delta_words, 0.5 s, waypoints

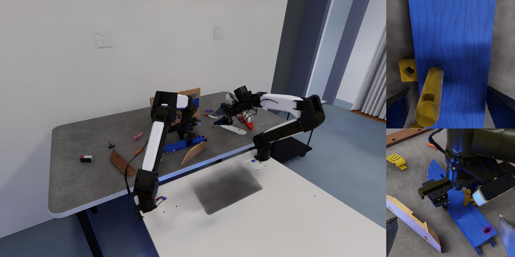R 109 496 968, -87 49 2, 2 0 100, 87. L -46 652 991, -6 100 -2, 51 1 -86, 66. Camera 666, 0 49 87, 100 0 0

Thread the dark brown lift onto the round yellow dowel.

R right 0 tipaway 0 open 1 L up 22 near 1 tipnear 1 open 2
